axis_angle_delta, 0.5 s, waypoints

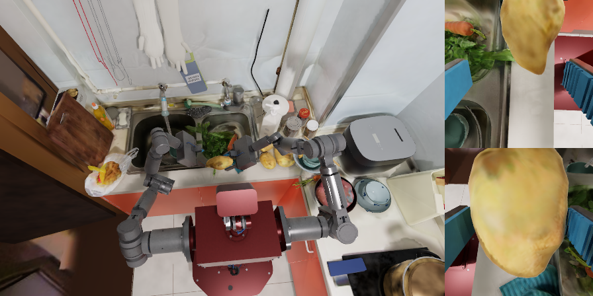R 382 -5 308, -1 70 -72, 100 3 1, 72. L 395 117 355, 2 -51 -86, -100 -5 1, 73. Camera -123 44 1408, 47 -3 -88, -8 -100 -1

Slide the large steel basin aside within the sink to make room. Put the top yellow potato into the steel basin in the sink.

right position: 0.1 -0.1 0.0; rotation: 0.19 0.35 -0.92 0.3; gripper: 5.5
left position: -1.0 -1.8 0.6; rotation: -0.32 -0.01 -0.95 4.2; gripper: 7.4
